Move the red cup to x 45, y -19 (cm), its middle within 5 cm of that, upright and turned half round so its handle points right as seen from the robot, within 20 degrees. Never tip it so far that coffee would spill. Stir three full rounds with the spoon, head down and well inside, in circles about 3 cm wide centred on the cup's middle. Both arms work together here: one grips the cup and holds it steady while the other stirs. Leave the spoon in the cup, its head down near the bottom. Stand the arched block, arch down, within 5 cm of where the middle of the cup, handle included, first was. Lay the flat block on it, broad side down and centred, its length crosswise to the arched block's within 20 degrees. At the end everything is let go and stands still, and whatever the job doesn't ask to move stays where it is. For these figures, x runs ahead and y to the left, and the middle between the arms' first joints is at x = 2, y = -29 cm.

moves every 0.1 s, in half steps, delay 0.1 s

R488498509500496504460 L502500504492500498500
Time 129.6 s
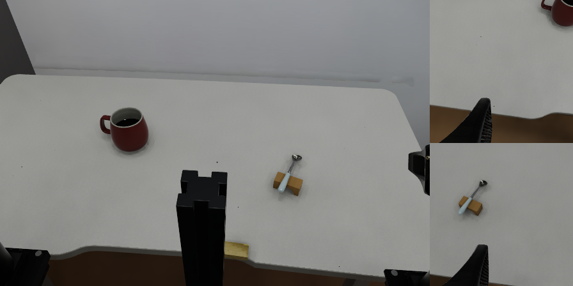C545 R572585327497564577600500504100 L417585331493569572600500510100

R479494517500492508460 L503500510486498497500
R450488541499484520464 L507500526467494492500
R425482560498476530483 L512496539455492487500
R397482582494472540494 L522492565447482483500
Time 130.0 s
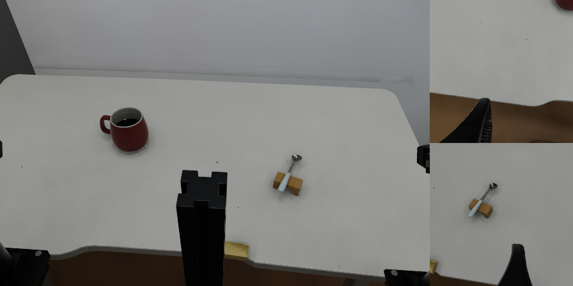C545 R566583331487564575599508510051 L417587332493581558599500512100

R381484595491470547500 L527494585443474481500
R378496607485478549500 L535500612445462485500
R380506611481488547500 L534506630449452489500
R390530610478504539500 L540520646459446488500
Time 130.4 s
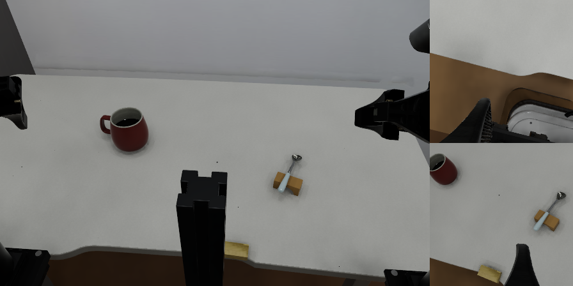C545 R549582345461564566592532524051 L421587345495595529597497526100

R400544612478512533500 L545530656467442490500
R412566607477522523500 L551544657478440493500
R424582603479526513500 L555554657484440495500
R441606590482530497500 L557566651492442496500
